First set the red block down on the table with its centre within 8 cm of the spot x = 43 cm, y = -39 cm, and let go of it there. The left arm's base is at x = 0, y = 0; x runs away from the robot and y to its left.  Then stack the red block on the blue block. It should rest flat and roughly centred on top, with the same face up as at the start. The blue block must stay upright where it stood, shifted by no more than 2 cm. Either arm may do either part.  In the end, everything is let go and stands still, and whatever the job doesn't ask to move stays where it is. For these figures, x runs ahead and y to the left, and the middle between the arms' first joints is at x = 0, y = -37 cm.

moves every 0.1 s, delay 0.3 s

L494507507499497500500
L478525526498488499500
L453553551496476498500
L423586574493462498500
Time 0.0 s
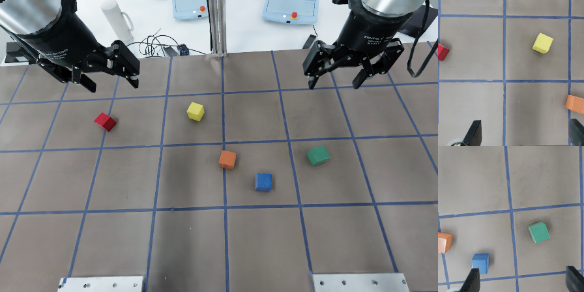C566 R559597327502600500600498495088 L444587324503599517600496505088

L431577564494467498500
L409602570492458498500
L429578551495468498500
L408602553493460498500
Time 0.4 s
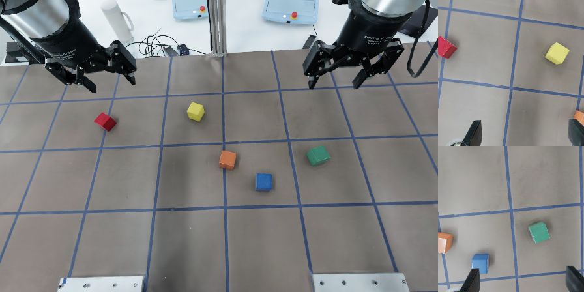C566 R559597327502600500600498495088 L435598334502599514597495522088

L428579538495469498500
L409601538494462498500
L430577526495471499500
L417593523494466499500
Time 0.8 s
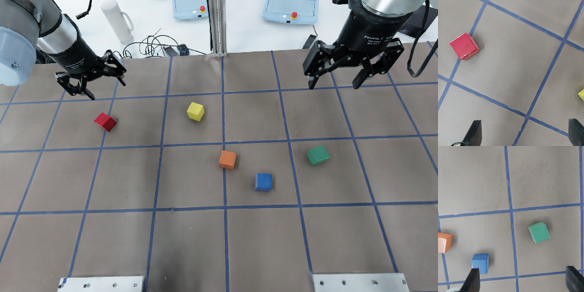C566 R559597327502600500600498495088 L416620348500600508586496551088

L417594517494466499500
L434575511496473499500
L446562507497478500500
L466539503498486500500
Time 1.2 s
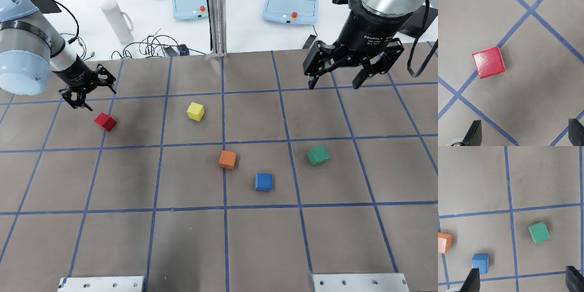C566 R559597327502600500600498495088 L397641355500600503569498573088

L479524502499491500500
L489513500499495500500
L494507500
L497503500
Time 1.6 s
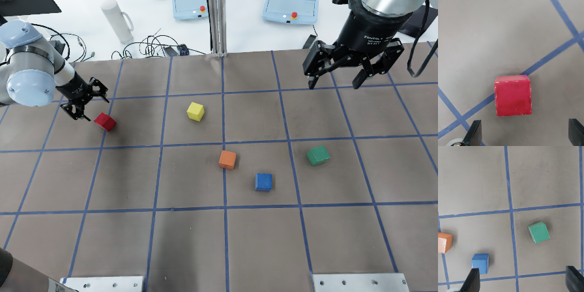C566 R559597327502600500600498495088 L383657358500600500553500585088

L499501501
hold
hold
hold
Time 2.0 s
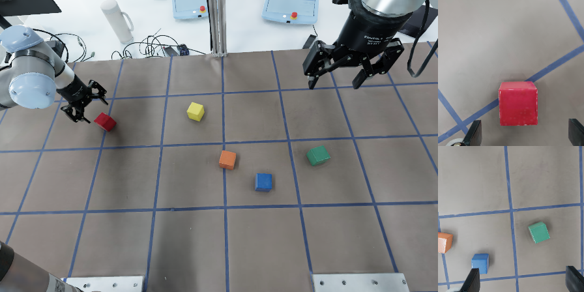C566 R559597327502600500600498495088 L381659357500600500550500586088

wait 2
L499506500
L498512500
L498518500
L497522500
L497524499
L497525499
L497525499
